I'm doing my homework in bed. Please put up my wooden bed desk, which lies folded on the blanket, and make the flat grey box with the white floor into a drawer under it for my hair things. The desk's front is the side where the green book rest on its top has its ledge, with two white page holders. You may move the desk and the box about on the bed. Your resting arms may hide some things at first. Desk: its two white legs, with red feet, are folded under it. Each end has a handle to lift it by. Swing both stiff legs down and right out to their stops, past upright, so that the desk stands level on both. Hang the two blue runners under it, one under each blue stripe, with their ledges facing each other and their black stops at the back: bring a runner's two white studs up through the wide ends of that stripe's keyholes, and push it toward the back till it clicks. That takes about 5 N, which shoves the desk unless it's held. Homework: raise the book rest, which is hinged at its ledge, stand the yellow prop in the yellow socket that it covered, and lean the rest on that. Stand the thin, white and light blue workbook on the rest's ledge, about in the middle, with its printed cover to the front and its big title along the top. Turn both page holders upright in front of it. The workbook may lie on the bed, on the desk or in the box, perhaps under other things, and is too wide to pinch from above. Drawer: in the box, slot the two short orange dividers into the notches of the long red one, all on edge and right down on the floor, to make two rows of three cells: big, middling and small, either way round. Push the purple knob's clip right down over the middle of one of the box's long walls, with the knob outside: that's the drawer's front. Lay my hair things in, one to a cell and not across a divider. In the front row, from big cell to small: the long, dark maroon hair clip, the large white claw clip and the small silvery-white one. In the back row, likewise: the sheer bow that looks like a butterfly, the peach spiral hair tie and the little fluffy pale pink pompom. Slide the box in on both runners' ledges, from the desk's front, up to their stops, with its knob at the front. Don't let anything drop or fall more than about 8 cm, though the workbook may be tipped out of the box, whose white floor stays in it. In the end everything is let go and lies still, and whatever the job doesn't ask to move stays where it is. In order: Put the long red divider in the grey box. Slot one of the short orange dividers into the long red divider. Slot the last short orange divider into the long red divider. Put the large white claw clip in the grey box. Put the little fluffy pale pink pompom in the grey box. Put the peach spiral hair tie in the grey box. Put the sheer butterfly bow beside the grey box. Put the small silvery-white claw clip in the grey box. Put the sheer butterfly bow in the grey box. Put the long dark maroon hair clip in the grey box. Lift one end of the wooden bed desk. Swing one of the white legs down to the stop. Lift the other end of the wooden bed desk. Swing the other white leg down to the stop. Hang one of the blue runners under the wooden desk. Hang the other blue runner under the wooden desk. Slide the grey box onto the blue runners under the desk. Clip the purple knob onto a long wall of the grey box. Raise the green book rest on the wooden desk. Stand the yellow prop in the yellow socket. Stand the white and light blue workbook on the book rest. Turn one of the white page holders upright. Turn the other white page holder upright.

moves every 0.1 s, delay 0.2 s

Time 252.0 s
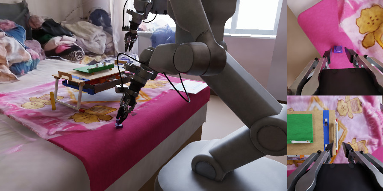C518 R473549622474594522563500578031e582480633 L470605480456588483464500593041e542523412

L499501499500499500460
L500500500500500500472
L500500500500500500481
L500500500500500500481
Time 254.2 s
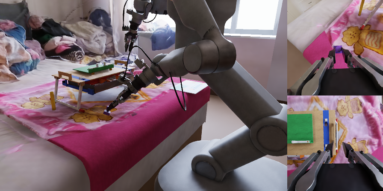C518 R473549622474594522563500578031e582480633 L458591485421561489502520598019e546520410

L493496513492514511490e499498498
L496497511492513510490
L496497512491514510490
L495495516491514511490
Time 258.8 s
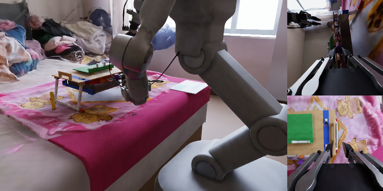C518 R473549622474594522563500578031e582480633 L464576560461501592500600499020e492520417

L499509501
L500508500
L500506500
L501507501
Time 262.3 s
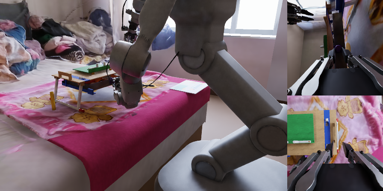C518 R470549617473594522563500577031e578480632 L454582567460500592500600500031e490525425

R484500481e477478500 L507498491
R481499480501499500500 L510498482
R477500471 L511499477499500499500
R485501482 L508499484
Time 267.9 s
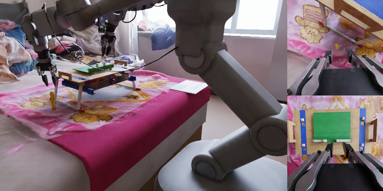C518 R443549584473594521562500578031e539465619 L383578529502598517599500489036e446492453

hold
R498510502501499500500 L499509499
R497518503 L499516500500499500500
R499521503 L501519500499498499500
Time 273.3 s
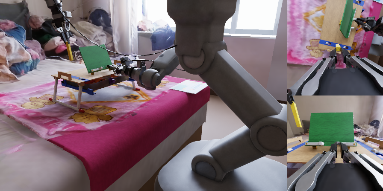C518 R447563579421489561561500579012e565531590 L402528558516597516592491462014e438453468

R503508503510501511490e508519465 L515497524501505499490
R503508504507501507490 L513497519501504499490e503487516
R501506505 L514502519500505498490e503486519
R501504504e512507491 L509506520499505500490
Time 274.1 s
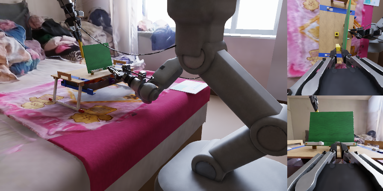C518 R448565578424472559561499579012e569538576 L413529573521597513586488450014e440447485

R502502504e518509485 L504514509499504500490
R501502503e521511482 L501516510501504500490
R502502504 L507519512501504499490
R502502503 L505511508
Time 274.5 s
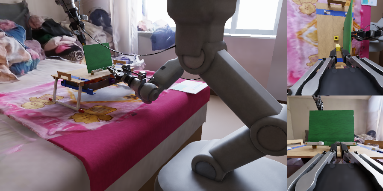C518 R448565578424473559561500579012e571539575 L417535579525596512581486443014e442448492

R501501503 L502508505500501499490e503496510
R501501503e515507485 L501509505501502499490e504496511
R501501503e517508482 L498511502
R502501503 L498508502
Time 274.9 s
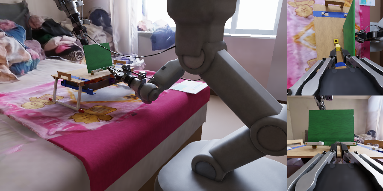C518 R448565578424473559561499579012e573540572 L420541582527596511578484440014e443450496

R501501502 L501507503500501500490
R501501502 L502506504
R501501502 L502506503500502499490
R501501502e509504490 L501507502
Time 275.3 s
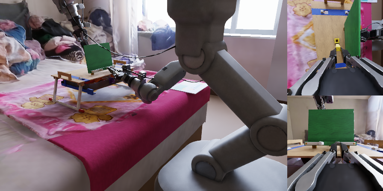C518 R448565579424473559562500579012e576542569 L420544583527596511578485439014e444451499

Re508504490 L501505502e502497505
R501501502 Le501494503
L497499500
L498498501
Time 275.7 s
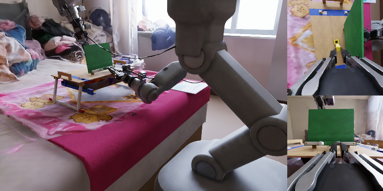C518 R448565579424473559562500579012e577543567 L421546583528595510577483438014e444452501

L499498502
L499498502
L499498501
hold
hold
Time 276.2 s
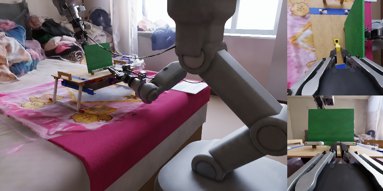C518 R448565579424473559562500579012e577543567 L420546583528596510577484438014e444451501

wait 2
L504501503
L508502506501500500490
L513503508
L514503507
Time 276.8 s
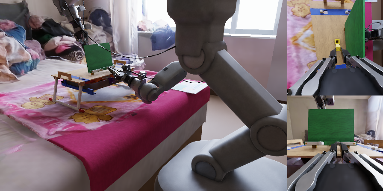C518 R448565579424473559562500579012e577543567 L421546585527596511577485438014e444451501

L509502505
L505503503
L502504501
L500505500
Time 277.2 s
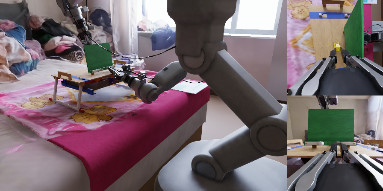C518 R448565579424473559562500579012e577543567 L424547587528595511577485438014e445451502

L499506500e502498505
L499505501e503497506
L497504499498500502490
L500505499498500504490
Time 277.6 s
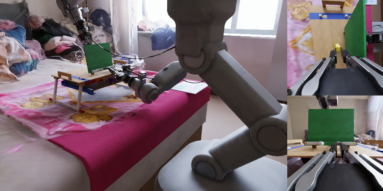C518 R448565579424473559562500579012e577543567 L425548588528595512577485438014e445450503

L503506500497500506490
L504508500497501506490
L504511499497502506490
L503511498498501505490
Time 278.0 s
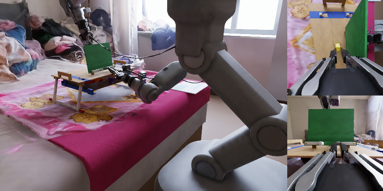C518 R448565579424473559562500579012e577543567 L425548588523597509578487439014e446448503

L502511497498501503490
L501511496
L501511495
L501511495
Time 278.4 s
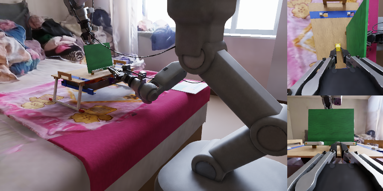C518 R448565579424473559562500579012e577543567 L426548589519598509578490438014e446447503

L501511495
L501511495
L501511495
L501511495
L501511495
L501511495
L501511495
L501511495
L501511495
L499506494499500499490
L498500493501500497490
L497500492501500496490
L496499493501499496490
L499500497
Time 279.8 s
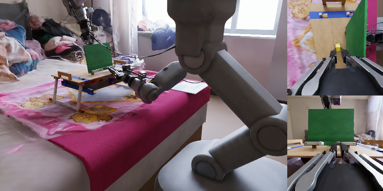C518 R448565579424473559562500579012e577543567 L425548588522597510577489438014e445447502

L499501497
L501501498
L501501499
L501501499
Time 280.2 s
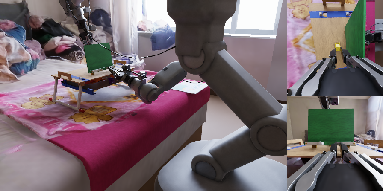C518 R448565579424473559562500579012e577543567 L425548587524596511578487438014e445448501

L501501499
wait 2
L499501500501500499490
L498501500502499498490
L497502499502498498490
L497502499502499498490
L498503500
L498502500
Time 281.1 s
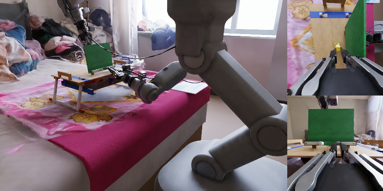C518 R448565579424473559562500579012e577543567 L424548587527595513578487439014e444449500

L499502500
L499503500500500501490
L501503501499501503490
L502504501498501504490
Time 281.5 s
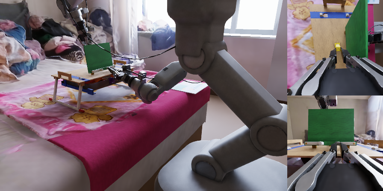C518 R448565579424473559562500579012e577543567 L424549587527595514578487439014e444450500

L501502501499501503490
hold
hold
hold
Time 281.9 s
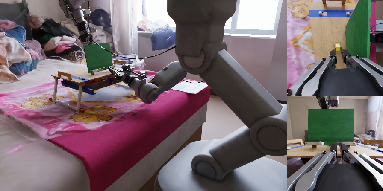C518 R448565579424473559562500579012e577543567 L425550587524596512578488439014e444449500

hold
L500501501499500502490
L501502502499500503490
L502503503498501504490
L503504503498501505490
L502504502499501503514
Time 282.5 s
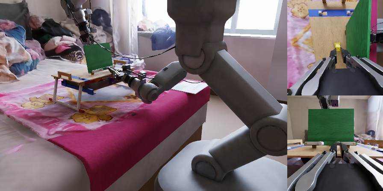C518 R448565579424473559562500579012e577543567 L426550587521597510578489439014e445448501

L500503501500501501509
L500503500500500501506
hold
hold
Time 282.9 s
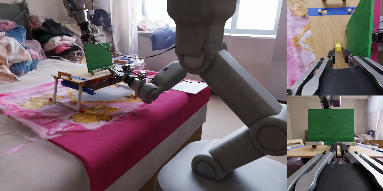C518 R448565579424473559562500579012e577543567 L425551588518598510578492439022e445447501

hold
L495486498501500499500
L491472495502500498500
L489475497
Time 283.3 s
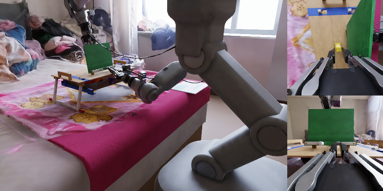C518 R448565579424473559562500579012e577543567 L426550587519598509578491438022e445447500

L489478492505500497500
L489477485507500493500
Re505502493 L482473480509499493500
Re505502493 L489482490506499496500
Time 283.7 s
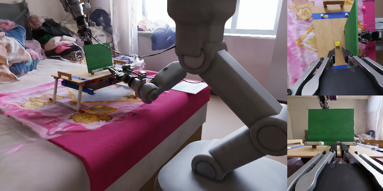C518 R448565579424473559562500579012e578543567 L421540583524596515577490437022e443444495

R500500501498500497490 L493484491505500496500
R500499501497500495490 L495483491505501495500
R500498501497500495490 L488483488505499496500e498494487
R500498501497500497490 L491485492505499496500e499493491
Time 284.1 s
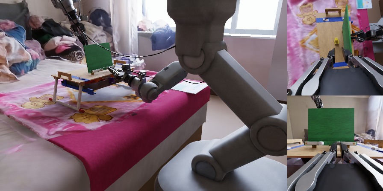C518 R448565579423477560562499579012e580543567 L417532578531592523576491436022e441443487

R500498501498500498490 L493489492503500498500
R500498502499500498490 L493492493502499498500
R500498502499500498490 L496493495
R499497502495500493490 L498496498
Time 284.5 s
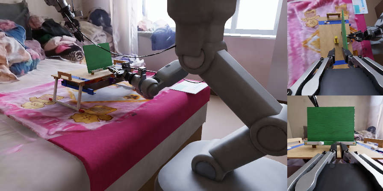C518 R448565579423483561562499578012e583543568 L414527575534589528577491436022e441441483

R498496503491500488490
R498493503490499489490e512497514
R498491503490499490490e507497513
R498491503493500492490
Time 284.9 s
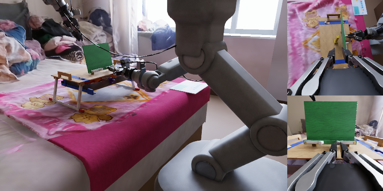C518 R447565579422501562562499578012e586543571 L413527574535589529577491437022e441441482

R498491503495500495490 Le502493503
R498492503497500497490 Le502492504
R498492503497500498490 L498502499
R498493503e499498506
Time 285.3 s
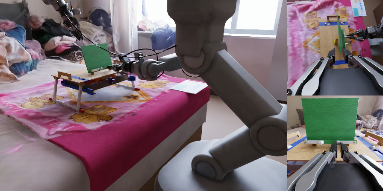C518 R447565580423516561562499579012e587542574 L413526574535589529577491437022e441440483

R498493503e498498506
R498494502
R498494502
R498494502
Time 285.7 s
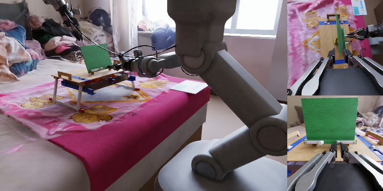C518 R447565580423518561562499578012e587542575 L414527574535589529577491437022e441440483

R498494502
R498494502
R498495501
R499496500
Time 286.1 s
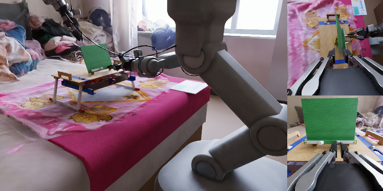C518 R447564580423518561562499578012e587542575 L414527574535589529577491437022e441439483

R499496500
R499497500
R499497499
R499498499
